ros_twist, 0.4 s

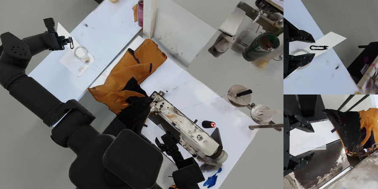R 207 -111 38, 17 47 -87, 94 -33 0, 72. L 257 796 95, 29 41 -87, 82 -58 0, 41. Camera 169 36 1076, 15 12 -98, 65 -76 0

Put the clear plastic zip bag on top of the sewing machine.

right_twist: {linear: {x: 0.006, y: 0.020, z: -0.038}, angular: {x: 0.00, y: 0.00, z: 0.00}}
right_gripper: {position: 0.073}
left_twist: {linear: {x: 0.000, y: 0.000, z: 0.000}, angular: {x: 0.00, y: 0.00, z: 0.00}}
left_gripper: {position: 0.042}
